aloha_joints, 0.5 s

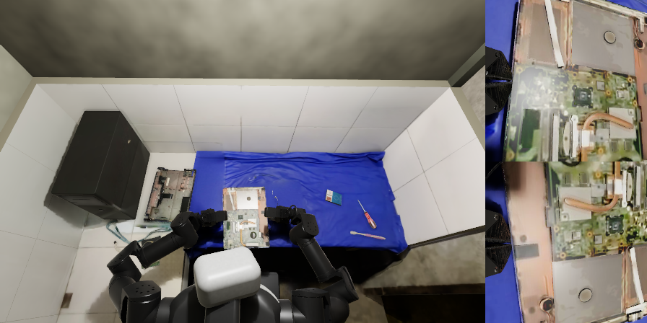R joints -10 -37 25 -104 28 24 66, 437 -182 44, 23 41 -88, 97 -7 23, 0. L joints -28 42 -57 -114 -4 53 -36, 425 76 43, 30 -41 -86, -95 -15 -26, 0. Camera 80 -48 1343, 47 1 -88, 2 -100 0
[-0.492, 0.728, -0.998, -1.994, -0.077, 0.923, -0.637, 0.00, -0.173, -0.644, 0.436, -1.820, 0.482, 0.419, 1.155, 0.00]

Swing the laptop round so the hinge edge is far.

[-0.378, 0.684, -0.936, -2.153, -0.046, 1.082, -0.527, 0.00, -0.350, -0.612, 0.545, -1.637, 0.461, 0.176, 1.210, 0.00]
